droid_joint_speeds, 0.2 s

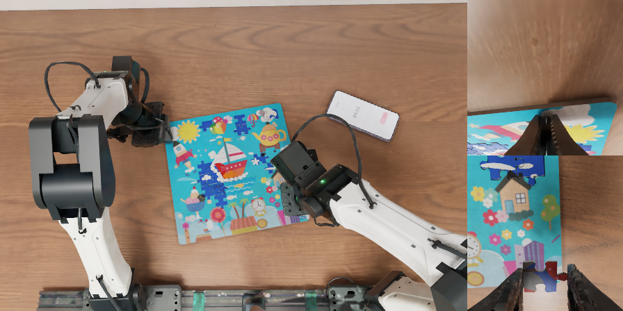R joints 39 84 44 -40 6 31, 216 -104 66, 20 1 -98, 11 -99 1, 33. L joints 1 124 81 -51 22 -84, 374 202 20, -5 -37 -93, 100 -7 -2, 0. Camera 27 30 890, 33 1 -95, 0 -100 -2

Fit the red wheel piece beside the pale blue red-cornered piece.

[0.23, 0.10, 0.10, 0.04, -0.06, -0.48, 0.69, 0.00, 0.00, 0.00, 0.00, 0.00, 0.00, 1.00]
